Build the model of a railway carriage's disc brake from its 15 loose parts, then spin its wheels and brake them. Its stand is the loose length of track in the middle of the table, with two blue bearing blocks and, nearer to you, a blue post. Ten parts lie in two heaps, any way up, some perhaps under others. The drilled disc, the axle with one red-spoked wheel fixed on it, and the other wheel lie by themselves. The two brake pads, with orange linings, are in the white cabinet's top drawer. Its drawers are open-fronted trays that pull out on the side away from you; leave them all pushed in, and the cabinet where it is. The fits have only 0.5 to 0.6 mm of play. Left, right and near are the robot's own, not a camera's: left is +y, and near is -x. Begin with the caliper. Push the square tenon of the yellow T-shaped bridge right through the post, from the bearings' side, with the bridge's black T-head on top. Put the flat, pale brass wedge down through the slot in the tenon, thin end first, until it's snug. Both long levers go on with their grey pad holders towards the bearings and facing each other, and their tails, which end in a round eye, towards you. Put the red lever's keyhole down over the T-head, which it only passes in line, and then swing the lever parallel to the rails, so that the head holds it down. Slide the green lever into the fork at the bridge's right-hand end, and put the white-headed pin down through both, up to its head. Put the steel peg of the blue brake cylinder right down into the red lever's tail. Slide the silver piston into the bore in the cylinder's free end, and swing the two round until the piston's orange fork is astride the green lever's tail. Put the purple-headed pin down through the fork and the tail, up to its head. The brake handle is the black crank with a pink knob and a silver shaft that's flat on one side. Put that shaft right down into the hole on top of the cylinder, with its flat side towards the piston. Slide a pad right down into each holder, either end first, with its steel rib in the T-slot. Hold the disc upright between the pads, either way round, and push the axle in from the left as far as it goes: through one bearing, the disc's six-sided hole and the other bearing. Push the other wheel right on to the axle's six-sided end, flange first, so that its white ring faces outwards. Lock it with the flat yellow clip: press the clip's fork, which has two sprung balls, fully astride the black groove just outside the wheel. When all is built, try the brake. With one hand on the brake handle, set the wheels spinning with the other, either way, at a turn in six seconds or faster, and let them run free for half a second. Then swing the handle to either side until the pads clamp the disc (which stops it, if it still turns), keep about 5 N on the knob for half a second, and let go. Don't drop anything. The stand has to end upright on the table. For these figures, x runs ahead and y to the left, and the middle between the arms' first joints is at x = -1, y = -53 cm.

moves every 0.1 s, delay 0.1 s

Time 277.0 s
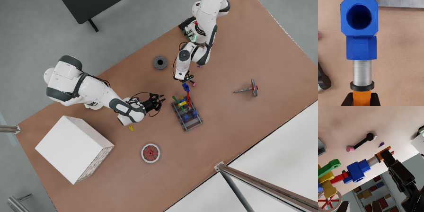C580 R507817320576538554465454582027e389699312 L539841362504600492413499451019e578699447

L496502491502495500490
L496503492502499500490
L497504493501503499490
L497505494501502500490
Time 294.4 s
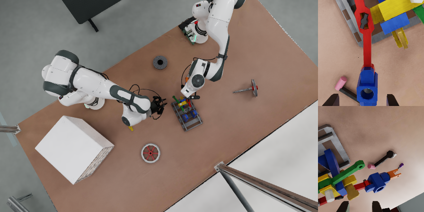C580 R509814312564561546474461588027e386698318 L553823339501599517400501497053e583705431

L498533505500501504500
L498531504501502503500
L497527502501502502500
L496523500501502502500
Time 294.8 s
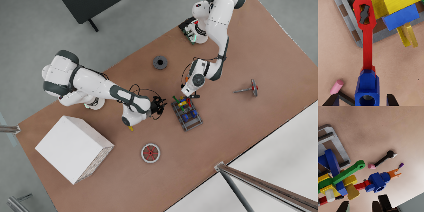C580 R509814311564561546474461588027e386698318 L554830341499599516400500496053e584705431

L496518497501502502500
L497515496501502502500
L497511496502502501500
L498509495502502501500
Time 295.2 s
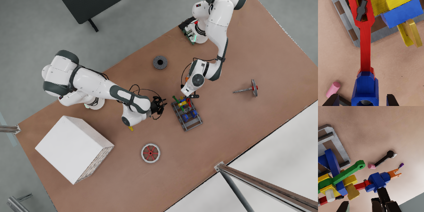C580 R509814311564561546474461588027e386698318 L553833342499599516400499496053e584706430

L498508495
L498507495
L498507495
L498507495
L498506494
L498504494
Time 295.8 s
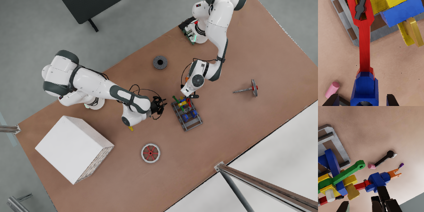C580 R509814311564561546474461588027e386698318 L553835342498599517400498497053e584707428

L499502494
L500500496
L501499499
L501498501
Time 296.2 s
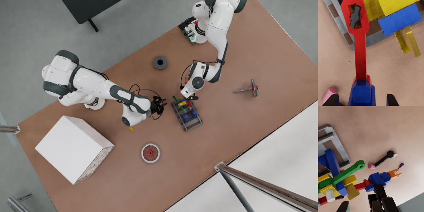C580 R509814311564561546474461588027e386698318 L552836340497598517400497498053e584707427

L501498503
L501498503
L501498502
L502498502
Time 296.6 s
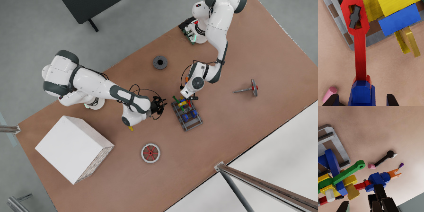C580 R509814311564561546474461588027e386698318 L552835340497598518400498498053e584708427

L502498501
L502498501
L502498501
L502498501
L501498501
L501498501
L501498501
L501498501
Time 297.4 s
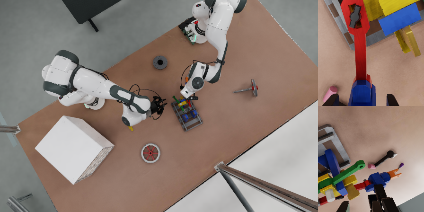C580 R509814311564561546474461588027e386698318 L553835340498598518400498498053e584707427

hold
hold
hold
L500501501
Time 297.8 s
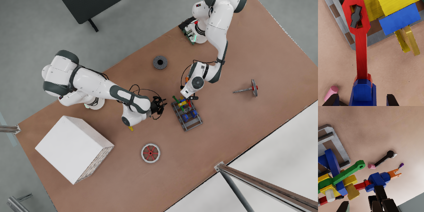C580 R509814311564561546474461588027e386698318 L553835340498598517400498498053e584707427

L500502502500500500460
L500502501500500500460
L500501501500500500460
L500501501499500500465
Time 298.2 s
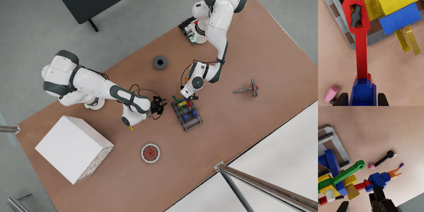C580 R509814311564561546474461588027e386698318 L553835340498598518400498498032e584707427

L500501501499500500468
L500501501499500500468
L500501501499500500468
hold
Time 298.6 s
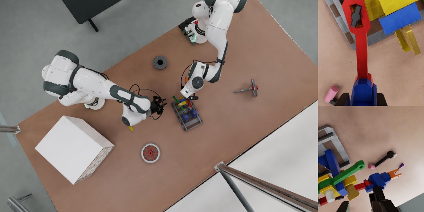C580 R509814311564562546474461588027e386698318 L553835340498599517400498498032e584707427

hold
hold
hold
hold
